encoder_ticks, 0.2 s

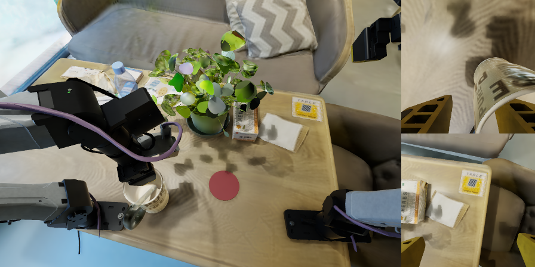R joints -12 78 99 -84 -6 -11, 277 -353 308, 46 0 -89, 0 -100 0, 94. L joints -56 63 47 -65 2 8, 100 149 112, 7 -15 -99, -91 -42 0, 41. Camera -81 2 555, 54 3 -84, 4 -100 -1
1908,2934,3173,1091,1981,1920,94,1406,2761,2587,1303,2067,2142,41

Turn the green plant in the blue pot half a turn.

1908,2934,3173,1091,1981,1920,94,1406,2761,2588,1295,2065,2142,42
